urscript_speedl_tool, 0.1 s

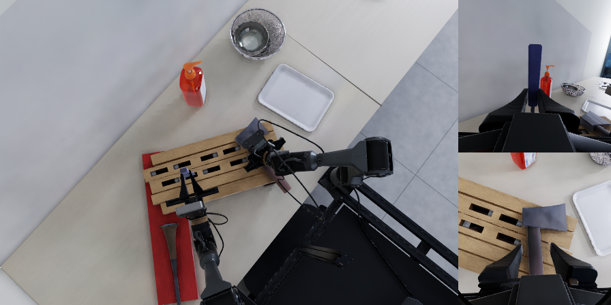R 101 1216 245, -24 91 34, 80 -2 61, 56. L -130 1090 142, -27 -12 96, 96 1 27, 20. Camera 1340, 0 98 19, 100 0 0

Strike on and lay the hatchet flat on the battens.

speedl(in_tool([-0.029, 0.005, 0.061, 0.06, 0.01, 0.00]), a=5) # right
rq_move(111) # right
speedl(in_tool([0.000, 0.000, 0.000, 0.00, 0.00, 0.00]), a=5) # left
rq_move(255) # left
